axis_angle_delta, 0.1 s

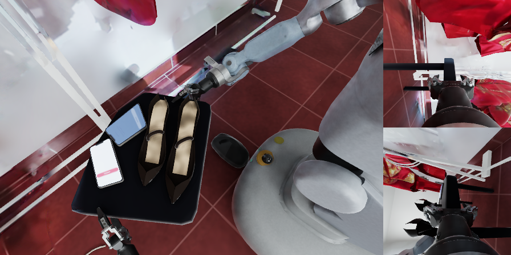R 508 88 400, 27 95 -16, 9 -19 -98, 103. L 435 495 396, 97 -24 1, -1 -1 100, 87. Camera 164 375 1040, 33 -35 -88, -78 -62 -4

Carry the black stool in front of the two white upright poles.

right rotation: -0.93 0.18 0.32 0.2; gripper: 10.4
left position: -0.4 -0.1 -0.7; rotation: 0.04 1.00 0.03 1.0; gripper: 10.3
